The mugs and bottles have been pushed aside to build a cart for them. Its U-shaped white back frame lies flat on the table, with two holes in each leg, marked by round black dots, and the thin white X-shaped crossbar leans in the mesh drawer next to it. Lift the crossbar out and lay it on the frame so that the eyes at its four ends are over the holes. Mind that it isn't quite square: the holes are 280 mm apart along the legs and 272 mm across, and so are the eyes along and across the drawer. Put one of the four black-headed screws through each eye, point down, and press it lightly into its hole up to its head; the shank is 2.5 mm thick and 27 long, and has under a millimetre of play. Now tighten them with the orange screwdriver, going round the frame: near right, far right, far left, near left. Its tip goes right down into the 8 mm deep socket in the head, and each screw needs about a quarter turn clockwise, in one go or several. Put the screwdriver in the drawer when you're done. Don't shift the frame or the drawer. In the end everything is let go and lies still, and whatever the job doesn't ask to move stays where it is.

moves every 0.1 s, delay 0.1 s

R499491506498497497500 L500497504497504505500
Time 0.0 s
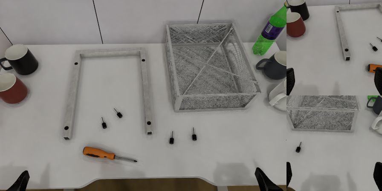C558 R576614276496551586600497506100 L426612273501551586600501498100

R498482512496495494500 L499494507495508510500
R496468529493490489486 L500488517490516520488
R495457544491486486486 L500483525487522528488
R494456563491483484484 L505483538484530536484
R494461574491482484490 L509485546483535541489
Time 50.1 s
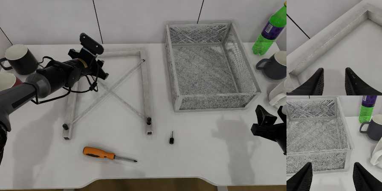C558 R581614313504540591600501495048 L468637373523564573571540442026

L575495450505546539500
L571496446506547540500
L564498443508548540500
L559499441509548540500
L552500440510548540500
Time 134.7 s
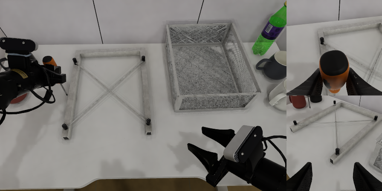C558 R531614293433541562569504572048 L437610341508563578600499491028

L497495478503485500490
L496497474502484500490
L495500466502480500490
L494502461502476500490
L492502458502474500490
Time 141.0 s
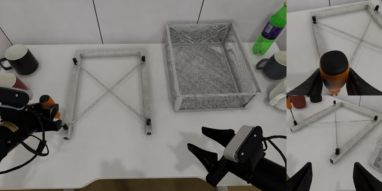C558 R531614293433541562569504572048 L438619319518559579597500478028

L505504495499514500490
L507504495499517500490
L508502494499524500490
L509500495500529500490
L506500496500531500490
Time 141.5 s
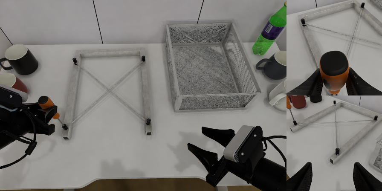C558 R531614293433541562569504572048 L438619318535559573590500457028

L503500497500530499490
L500501499500519499490
L498501500500508499490
L500494501
L501485501
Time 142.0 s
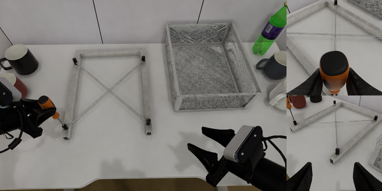C558 R531614293433541562569504572048 L438619318551559562577500437028

L501475501
L502466501
L502471501502490500490
L503479500502480499490
L502486501503473499490
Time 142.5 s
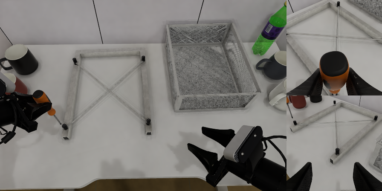C558 R531614293433541562569504572048 L438612318545561565583498444028

L499490503503471498490
L498491504504474498490
L498490504504478498490
L499490503504482497490
L499490503504485497490
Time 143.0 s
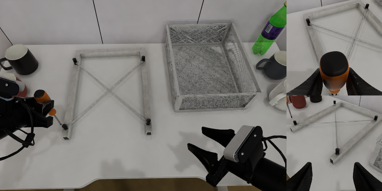C558 R531614293433541562569504572048 L438613318520563575597500474028

L500490502504486497490
L501490502505487498490
L501490502505486498490
L501490501504485497490
L499493500502480497490
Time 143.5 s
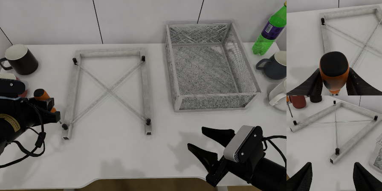C558 R531614293433541562569504572048 L438612318505561579600501493028

L498495500501476498490
L496493502502471498490
L495492502503468498490
L496496501503477498490
L496500501502487499490
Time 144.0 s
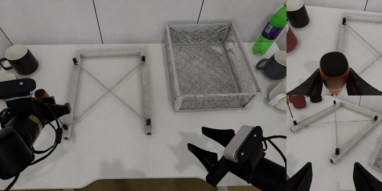C558 R531614293433541562569504572048 L437613318477561576596500529028

L498503501502495500490
L499505501
L500504500
hold
hold
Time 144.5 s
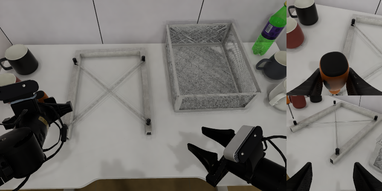C558 R531614293433541562569504572048 L436614318474560576594500533028

hold
hold
hold
hold
hold
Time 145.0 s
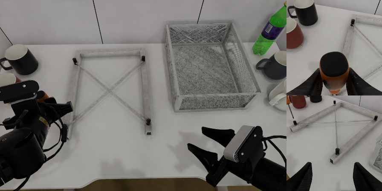C558 R531614293433541562569504572048 L437614318474559576595500532028

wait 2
L501501499
L501503499
L500505499
L500507499
L500506500
L500505500
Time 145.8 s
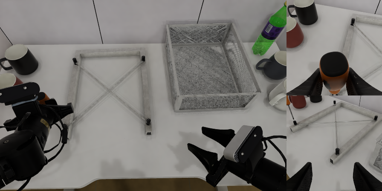C558 R531614293433541562569504572048 L437616318473559576594500533028

L501503500
L501502500
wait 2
L501502500
L502503499
L502504499
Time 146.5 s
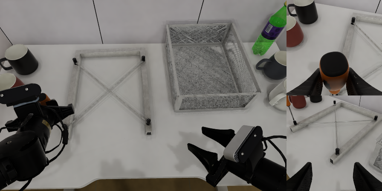C558 R531614293433541562569504572048 L437617318474559576595500533028

L501505499
L500506499
L500507499
L500506499
L500504499
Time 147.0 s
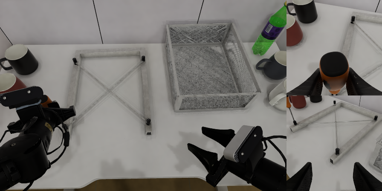C558 R531614293433541562569504572048 L437618318474559577595500532028

L500502499
L500502499
L500502499
L500502499
L500502499
L500502499
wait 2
L499504500
L499506500
L501505501499501499490
L503504501499502499490
L506504501499513499490
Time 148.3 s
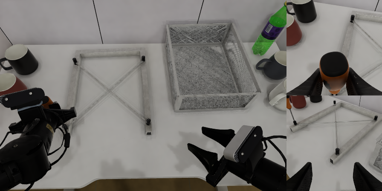C558 R531614293433541562569504572048 L437619318474559577595501531028

L509504500498524499490
L509503499499529499490
L508502499500529499490
L505502498500523498490
L502501498501517497490
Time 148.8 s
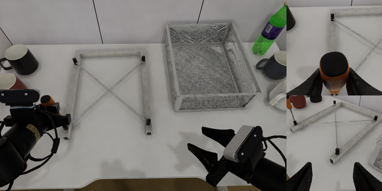C558 R531614293433541562569504572048 L438619318500560580600502498028

L500502498500512497490
L500502499500509498490
L500503499500508499490
L500503499499506498490
L500503498499506498490
